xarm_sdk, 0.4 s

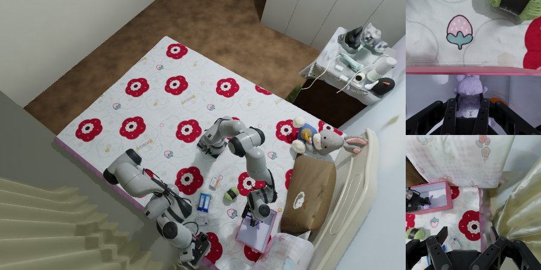R 352 -359 432, 48 0 -88, -1 -100 -1, 90. L 535 2 65, 5 -5 -100, -18 98 -6, 40. Camera 296 -279 1729, -24 32 -91, 80 60 0
right.set_servo_cartesian([351.8, -358.9, 432.3, -179.4, -28.9, -0.8])
right.set_gripper_position(850)
left.set_servo_cartesian([535.4, 2.1, 64.7, -176.7, 2.1, -169.8])
left.set_gripper_position(376)

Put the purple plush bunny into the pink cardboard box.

left.set_servo_cartesian([546.7, -1.3, 51.0, -177.9, 4.3, -169.8])
left.set_gripper_position(5)
